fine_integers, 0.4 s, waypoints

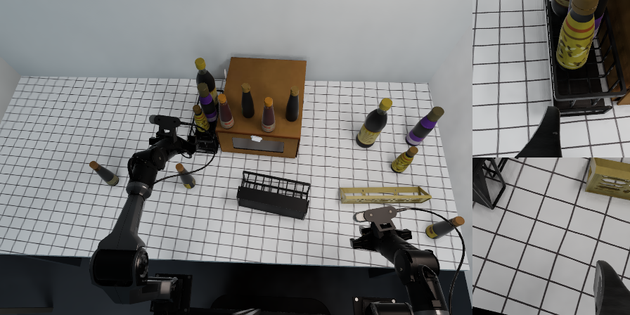R 205 -252 178, 49 14 -86, 26 -97 -1, 24. L 435 296 220, 71 -8 -70, -11 -99 1, 68. Camera -6 2 1029, 42 13 -90, 11 -99 -10
20492,-25156,17816,-29262,-3846,-8092,2401,43502,29644,22035,28501,-1450,11921,6829

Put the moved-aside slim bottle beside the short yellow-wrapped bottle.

20497,-25173,17822,-29265,-3851,-8091,2402,31075,30925,20525,29544,-61,10689,6987
